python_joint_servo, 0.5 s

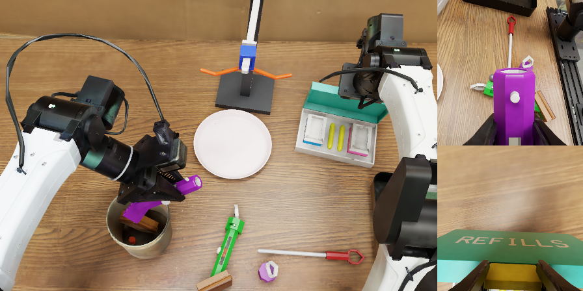R joints -5 119 105 -51 3 6, 506 -307 150, 45 -10 -89, -19 -98 1, 36. L joints -13 89 79 -77 52 69, 238 58 236, -15 -77 -62, -98 2 22, 24. Camera -2 -2 867, 46 -1 -89, 1 -100 1
right.servo_j([-0.092, 2.070, 1.836, -0.897, 0.049, 0.103])
right.gripper.move(0.036)
left.servo_j([-0.225, 1.552, 1.377, -1.348, 0.904, 1.209])
left.gripper.move(0.024)

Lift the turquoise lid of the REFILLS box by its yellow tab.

right.servo_j([-0.105, 2.301, 2.218, -1.088, 0.034, 0.095])
right.gripper.move(0.035)
left.gripper.move(0.000)
